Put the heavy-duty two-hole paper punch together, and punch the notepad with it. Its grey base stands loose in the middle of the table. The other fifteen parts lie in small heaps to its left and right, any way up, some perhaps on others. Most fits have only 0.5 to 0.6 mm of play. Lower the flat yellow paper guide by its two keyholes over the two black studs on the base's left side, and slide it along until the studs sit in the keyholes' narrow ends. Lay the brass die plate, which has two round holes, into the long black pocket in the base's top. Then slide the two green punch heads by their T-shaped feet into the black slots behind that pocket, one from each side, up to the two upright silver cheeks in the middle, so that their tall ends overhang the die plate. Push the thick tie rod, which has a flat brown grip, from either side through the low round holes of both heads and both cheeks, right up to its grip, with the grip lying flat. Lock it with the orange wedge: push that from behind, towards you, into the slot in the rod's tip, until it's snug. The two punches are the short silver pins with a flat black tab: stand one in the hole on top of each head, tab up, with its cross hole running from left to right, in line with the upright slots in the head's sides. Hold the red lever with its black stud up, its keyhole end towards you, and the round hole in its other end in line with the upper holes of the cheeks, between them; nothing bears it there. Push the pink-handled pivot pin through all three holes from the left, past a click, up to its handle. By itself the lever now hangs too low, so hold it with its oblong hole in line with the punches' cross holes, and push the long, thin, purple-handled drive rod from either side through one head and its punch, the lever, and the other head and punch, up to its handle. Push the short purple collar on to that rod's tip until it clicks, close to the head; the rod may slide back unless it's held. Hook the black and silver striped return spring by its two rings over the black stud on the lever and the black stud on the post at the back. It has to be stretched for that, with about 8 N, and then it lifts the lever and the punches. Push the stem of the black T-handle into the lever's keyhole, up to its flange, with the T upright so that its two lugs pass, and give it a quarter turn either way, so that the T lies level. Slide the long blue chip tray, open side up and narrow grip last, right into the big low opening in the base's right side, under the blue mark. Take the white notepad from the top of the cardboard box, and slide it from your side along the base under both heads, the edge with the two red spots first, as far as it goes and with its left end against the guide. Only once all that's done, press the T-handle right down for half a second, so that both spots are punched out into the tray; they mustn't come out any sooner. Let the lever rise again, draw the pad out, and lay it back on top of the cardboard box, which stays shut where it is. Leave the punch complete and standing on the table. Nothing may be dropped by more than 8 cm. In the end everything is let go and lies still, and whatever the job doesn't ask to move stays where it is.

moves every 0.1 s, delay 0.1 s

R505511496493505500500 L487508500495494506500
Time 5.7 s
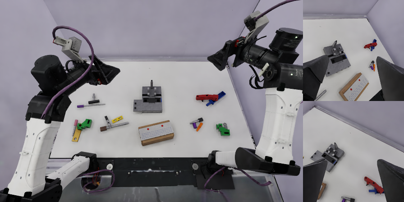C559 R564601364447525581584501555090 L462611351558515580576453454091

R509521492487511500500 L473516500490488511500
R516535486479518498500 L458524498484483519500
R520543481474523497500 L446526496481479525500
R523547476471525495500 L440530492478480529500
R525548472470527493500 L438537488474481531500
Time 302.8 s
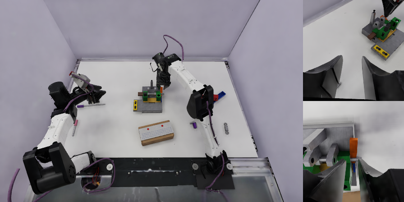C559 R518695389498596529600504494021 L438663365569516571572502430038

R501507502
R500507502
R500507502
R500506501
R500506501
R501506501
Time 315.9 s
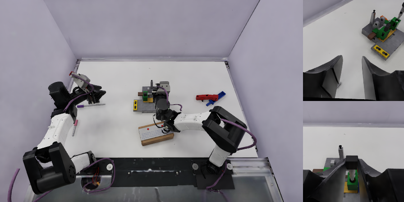C559 R512672374499500600600500501019 L438663365569516571572502430038

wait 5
R500500500
hold
hold
R500500501
hold
hold
hold
R501501501501500500490
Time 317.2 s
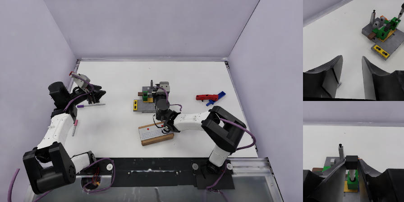C559 R512672374499500600600500501019 L438663365569516571572502430038

hold
hold
hold
R501501501
hold
R500502500
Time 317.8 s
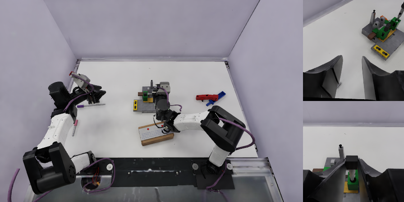C559 R512673374499499600600501501019 L438663365569516571572502430039

R500502500
R500502500
hold
R500502499
hold
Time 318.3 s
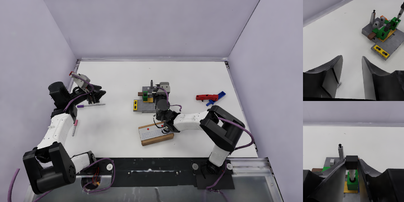C559 R512673374499500600600500501019 L438663365569516571572502430039

hold
R499501500
R499503500
R499505500
R500506500
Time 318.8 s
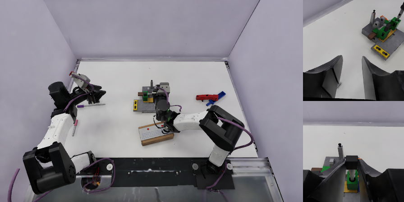C559 R512674374499500600600500501019 L438663365569516571572502430039

R500507499
R500504499
hold
hold
R499498500
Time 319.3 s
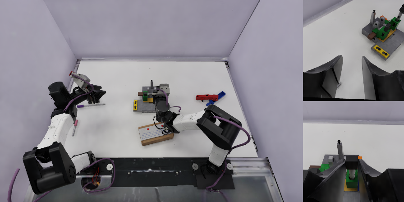C559 R513676374499500600600499501019 L438663365569516571572502430039

hold
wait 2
R499502499
R498505499
R498508499
R499508499
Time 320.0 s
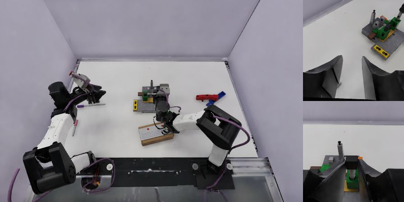C559 R512676374499499600600500501019 L438663365569516571572502430039

R501508499
R501507499
R500509499
R500511499
R500514499
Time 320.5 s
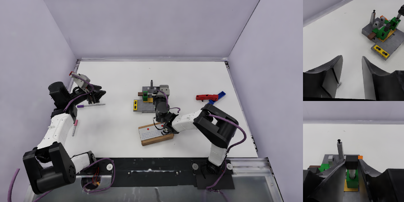C559 R512678374499498600600501501019 L438663365569516571572502430039

R500517500
R500520500
R499523500498499497490
R497525499497498497490
R496528499496497496490
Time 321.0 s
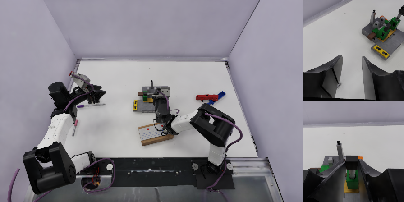C559 R513678374501495600600504499019 L438663365569516571572502430039

R496531499495497495490
R496533499494497494490
R500500500500500500490
R500500500500500500490
hold
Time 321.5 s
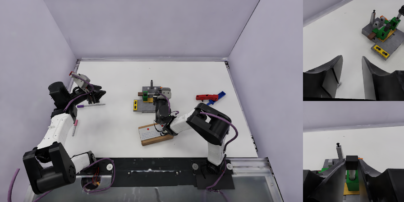C559 R513678374502491600600507498019 L438663365569516571572502430039

hold
R499506499498499498490
R498510497497499496490
R498510497497499496490
R499513497496499495490
R501516498495500494490
R501518498495500493490
R502520497494500492490
R502522497494500492490
R502521497494500492490
R503519497494501493490
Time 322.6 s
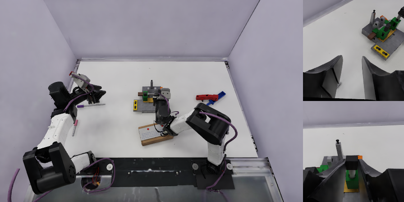C559 R513680374501493600600504499019 L438663365569516571572502430039

R503519497494501493490
R503518497494501493490
R503518497494501493490
R503518497494501493490
R503518497494501493490
R503518497495501493490
R502518497495501493490
R502517497495501493490
R502520497495501494490
R502522497495501494490
R502524497495501494490
R503525497495501494490
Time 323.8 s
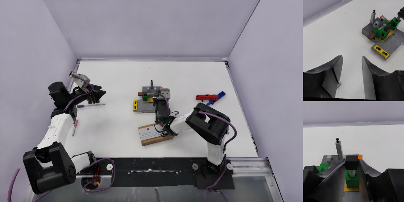C559 R513681374501493600600504499019 L438663365569516571572502430039

R503525497495500494490
R503527497495500494490
R502527497495500493490
R502526497494501493490
R502526497494501492490
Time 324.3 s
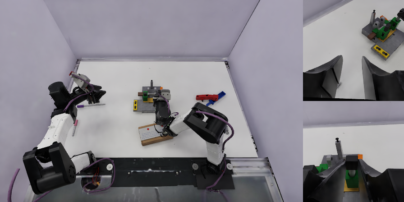C559 R513682374501492600600505499019 L438663365569516571572502430039

R502524497494500492490
R502524497494500492490
R502525497493500492490
R502525497493500492490
R502523497494500493490
R503527497493500491490
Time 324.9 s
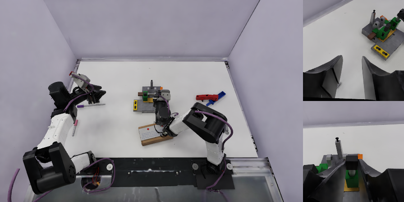C559 R513682374501492600600505499019 L438663365569516571572502430039

R503530496492500490490
R504532496491501489490
R505534495490501488490
R505537495490501487490
R506540495489501486490
R506540495489501486490
R506539495489501486490
R506539495489501486490
R506539495489501487490
R506539495489501487490
R506539495489501487490
R506539495489501486490
R506539495489501487490
R507541494488501486490
R507543494488501485490
R507543494488501485490
R507543494488501485490
R507543494488501485490
R507543494488501485490
R507543494488501485490
R507543494488501485490
R507543494488501485490
R507543494488501485490
R503527495491499488490
R499511496495497491490
R499508496496496492490
R499505497497497493490
R501502498497498494490
R502499500498499495490
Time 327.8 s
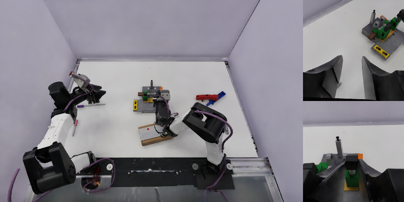C559 R513683374500492600600503500019 L438663365569516571572502430039

R502497500499499496490
R502494500500499497490
R502492500
R502491500
R502489500
R501488501
R502488501
R502488501
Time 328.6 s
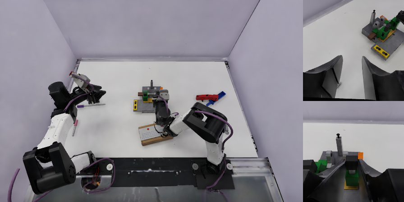C559 R513684374498494600600500502019 L438663365569516571572502430039

R502488501
R502488501
R502488501
R502489501
R501489501
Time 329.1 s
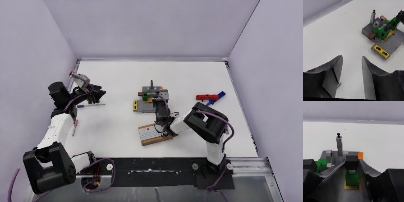C559 R512684374497495600600498503019 L438663365569516571572502430039

R502489501503502502490
R502489501503502502490
R502489501503502502490
R502489501503502502490
R502489501503502502490
R501490500503502502490
R501491500503502502490
R500491500503502502490
R501492500503502503490
R500492500503502503490
R500493500503502503490
R500493500503502503490
R500494500503502503490
R500494500502502503490
R500495500502502503490
R500495500502502503490
R500496500502502503490
R500496500502502503490
R500497500502502503490
R500497500502502503490
R500498500502502503490
R500498500502502503490
R500499500502502503490
R500499500502502503490
R500500500502502503490
R500500500502502503490
R499501500502502503490
R499502500502502503490
R499502500502502503490
R499502500502502503490
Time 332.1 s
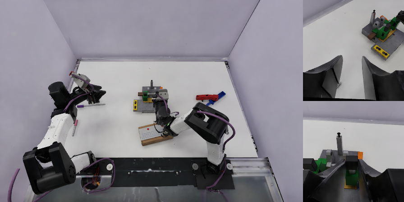C559 R512684374496495600600497503019 L438663365569516571572502430039

R499503499502502503490
R499503499501502503490
R499504500501502503490
R499504500
R498505501
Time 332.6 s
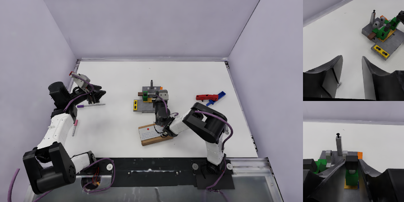C559 R513684374499493600600498501019 L438663365569516571572502430039

R498504501
R498504501
R498503501
R498502501
R498501501
R498501501
R498500501
R498499501
R498499501
R498499501
R498501501
R498503501
R498506501
R498508501
R498508501
R498507501
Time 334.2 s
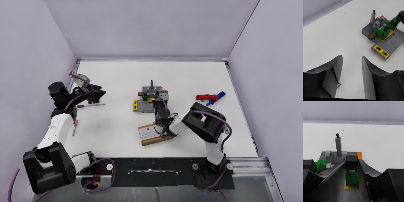C559 R513684374500493600600499500019 L438663365569516571572502430039

R498506500
R498506501
R498506501
R498506500
R498505500
R498504500
R498502500
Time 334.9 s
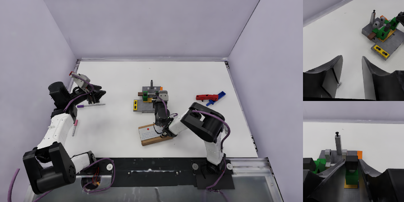C559 R513685374500493600600499500019 L438663365569516571572502430039

R498502500
R498501500
R498501500
R498501500
hold
R500503501
R501505502
R501506502
R501506501
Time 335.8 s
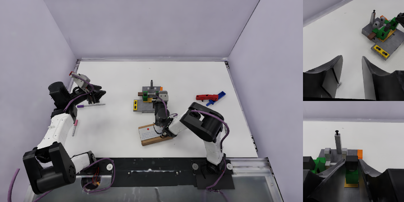C559 R513687374500494600600499500019 L438663365569516571572502430039

R500503500
hold
hold
hold
R500500500499499500514
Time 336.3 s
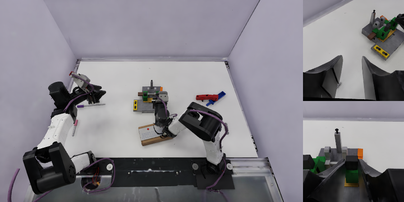C559 R513688374500494600600499500019 L438663365569516571572502430039

R499498499498499500512
R498498499498499500511
R498497499
R504496493500501500500
R508495489501502500500
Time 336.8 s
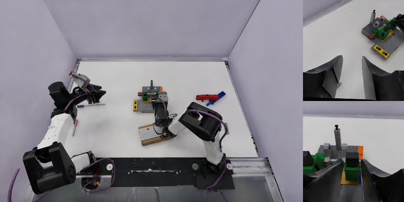C559 R513690374499496600600498501031 L438663365569516571572502430039

R512496486501503499500
R510493487502503500500
R506489489503503502500
R504487490503503502500
R502487490503502503500
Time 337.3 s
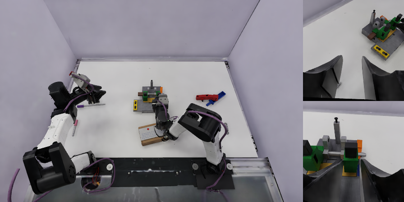C559 R513692370498498600600496502031 L438663365569516571572502430039

R501487489503501503500
R500487489503501503500
R499487489503501503500
R500486491503501503500
R502487494503502502500
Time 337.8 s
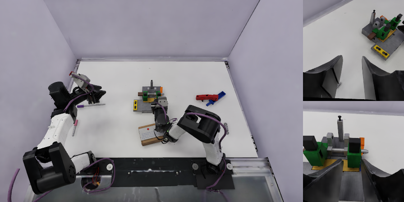C559 R512692367497497600600497503031 L438663365569516571572502430039

R505487496502502502500
R505487498502503502500
R505488498502502502500
R505488498502502502500
R504488498502502502500
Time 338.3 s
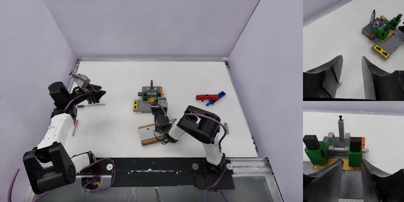C559 R512692366497497600600497503031 L438663365569516571572502430039

R502488498502501502500
R500490499
R500495499
hold
R500503500
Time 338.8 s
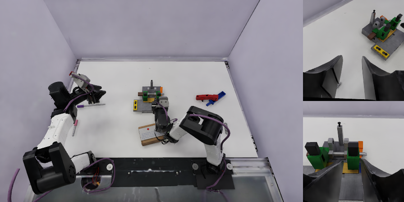C559 R512688366499495600600500501031 L438663365569516571572502430039

R500502500
R499502500
R499502500
R499502500
R499502500
R499502500
R499502500
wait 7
R510483508495500487507
R519465514490499474507
R531450518486497463505
R537442519483494458500
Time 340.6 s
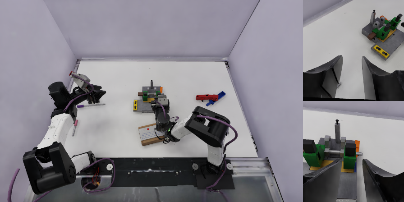C559 R515684367499500600599488501037 L438663365569516571572502430039

R538461517479491455500
R538487513473489450500
R541508510468487450500
R543514508466485452500
R545522506462483457500
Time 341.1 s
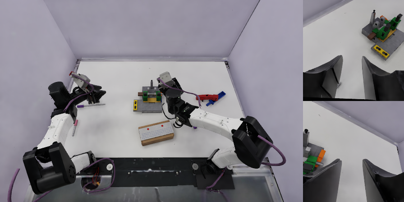C559 R530664375497520598584448513037 L438663365569516571572502430039

R546527505459482461500
R548529502458480467500
R549531499456478472500
R552536494453476479500
R553535491452475485500
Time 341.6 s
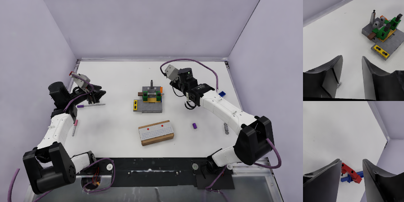C559 R550668381499560580554433551037 L438663365569516571572502430039

R553534487452474495500
R551533483452474502500
R550533479454475513500
R548531476456476521500
R546527477462480530500
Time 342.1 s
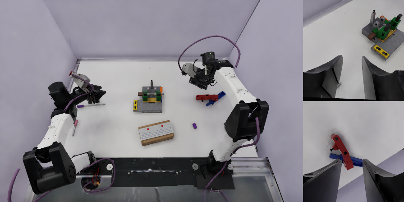C559 R575677383490591539536467587037 L438663365569516571572502430039

R544522480468485536500
R537521484477491533500
R532520487484496528500
R504524486489495519500
R481525491494493513500
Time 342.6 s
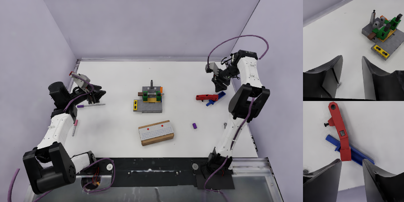C559 R600689384462592511534503594037 L438663365569516571572502430039

R472517493496493510500
R476510495498495508500
R487501498500498507500
R493500497499500506500
R494499495498501506500
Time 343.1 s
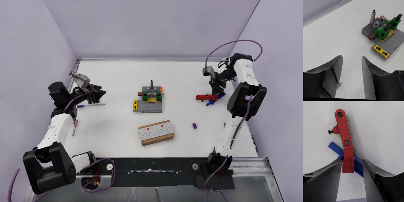C559 R595694383456590506527507596037 L438663365569516571572502430039

R494499494498501506500
R495499494498501505500
R496500494498501504500
R498499494498501502500
R499499495
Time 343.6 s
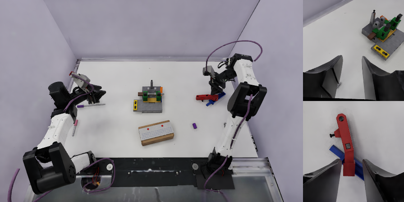C559 R593694383453588506527508596037 L438663365569516571572502430039

R500498496
R500498498
R501498499
R501498500
R501498500
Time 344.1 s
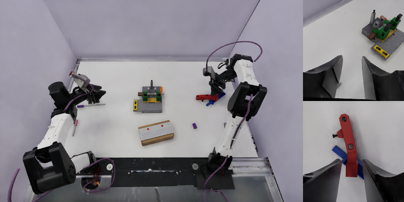C559 R593695382452587505527510596037 L438663365569516571572502430039

R501498500
R501498501
R501498501
R501498500
R501498501
R501498501
R501498500
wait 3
R502508499501500500500
R504516497502501501500
R504519498
R502519503503501501500
R499516509505500500500
R496515509505499500500
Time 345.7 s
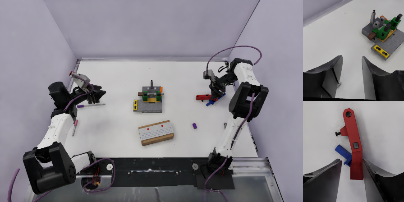C559 R594699379451587503529513595037 L438663365569516571572502430039

R496511508504499501500
R497508509504499501500
R497508509504499501500
R495510507504499501500
R494513505503499501500
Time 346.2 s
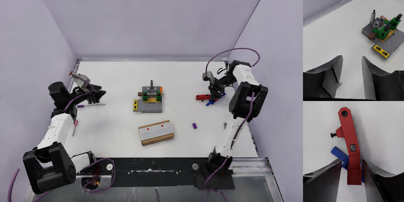C559 R594703379452587505529511595037 L438663365569516571572502430039

R495512505
R496507507503499501500
R496503508503499501500
R496502507503499501500
R496502506
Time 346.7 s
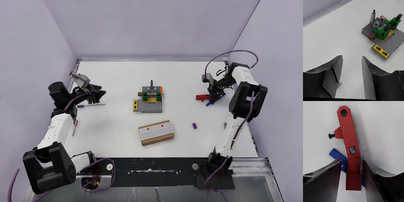C559 R594706379452587505529511595037 L438663365569516571572502430039

R496502506
R496502506
R496502505
R496502503
R496502502
R497502500
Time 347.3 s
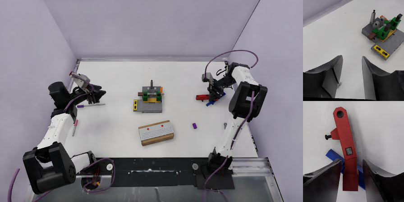C559 R594706381451587507529509595037 L438663365569516571572502430039

R498501500
hold
hold
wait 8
R500501499499500500463
R500501499499500500463
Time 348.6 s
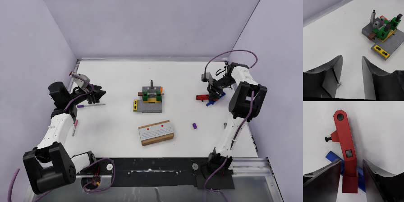C559 R593706381451587507528508596031 L438663365569516571572502430039

R500501499499500500475
R500501499499500500477
R500501499499501500477
R500501499499500500477
hold
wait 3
